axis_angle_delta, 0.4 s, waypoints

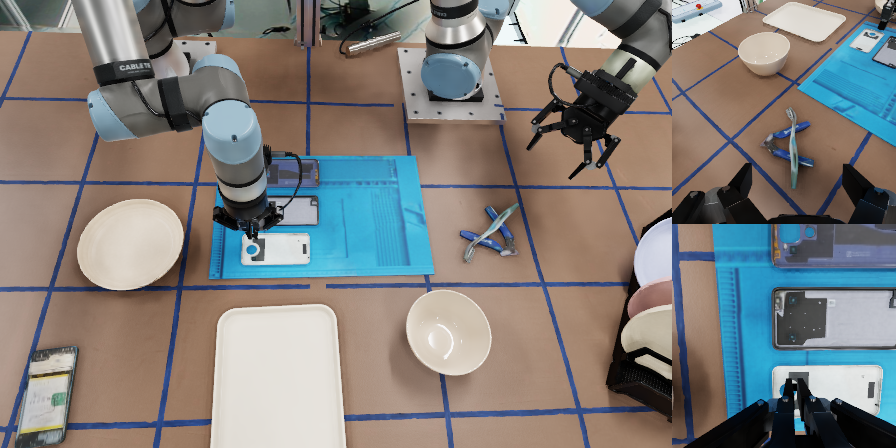R 456 -111 45, 0 0 -100, -2 100 0, 7. L 375 453 166, 44 -46 -77, -76 -65 -5, 88. Camera 853 -12 814, -48 7 -88, 4 100 7

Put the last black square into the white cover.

right position: 0.0 -0.1 -2.1; gripper: 0.0
left position: 0.0 0.0 0.0; gripper: 8.9
